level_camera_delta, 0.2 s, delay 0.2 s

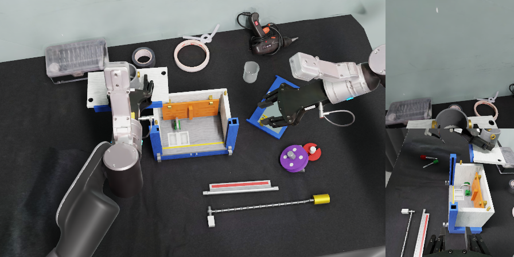R 151 901 443, -84 54 -9, -10 0 99, 30. L -143 904 519, -6 32 94, 100 -2 7, 54. Camera 1110, 0 91 41, 100 0 0

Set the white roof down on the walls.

R500500500500500500500 L550486488502500500490
